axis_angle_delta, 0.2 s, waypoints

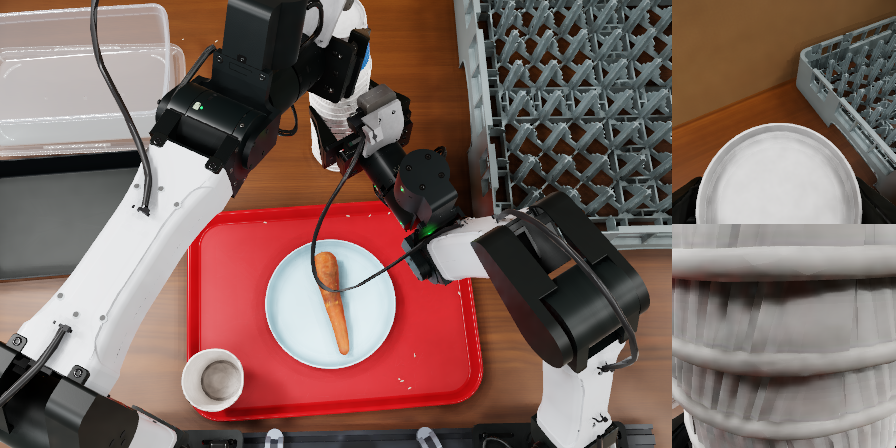R 447 12 167, 86 51 -1, 51 -86 -1, 82. L 448 20 328, 75 -43 -51, -49 -87 1, 64. Camera 36 30 910, 31 -1 -95, -2 -100 0

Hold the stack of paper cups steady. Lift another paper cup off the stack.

right position: -0.1 0.3 -0.5; rotation: -0.52 0.64 0.57 0.9; gripper: 7.7
left position: 0.1 -0.1 0.2; rotation: 0.03 -1.00 0.00 0.8; gripper: 5.9
